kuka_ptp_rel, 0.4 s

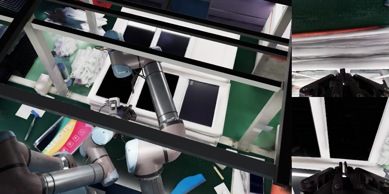R joints 123 -38 33 -100 -104 31, 706 273 244, 35 -7 -93, -1 100 -8, 8. L joints 48 -104 152 -182 -63 -23, 467 187 202, 77 -10 -63, 13 99 0, 1. Camera -91 -73 1493, 44 14 -89, 30 -95 0

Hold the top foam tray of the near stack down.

R: PTP_REL {A1 -0.28, A2 1.21, A3 -1.17, A4 -0.39, A5 0.48, A6 -0.35}
R: GRIP(0.0)
L: PTP_REL {A1 -0.17, A2 0.01, A3 -0.02, A4 0.07, A5 0.12, A6 -0.14}
L: GRIP(0.0)
